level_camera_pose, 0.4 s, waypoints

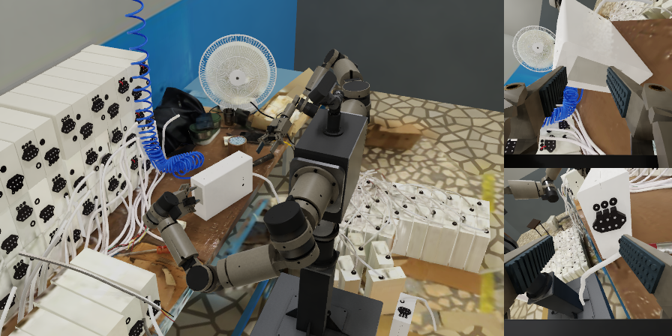R 53 1142 1790, -45 35 -82, -75 36 56, 67. L -213 1141 1493, 34 35 88, 22 88 -43, 44. Camera 1290, 0 56 83, 100 0 0
R513786698455535418425536556067 L447785623534535588522588457044

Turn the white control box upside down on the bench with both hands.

R512788696455534418425536556066 L446788624534533588521589459044
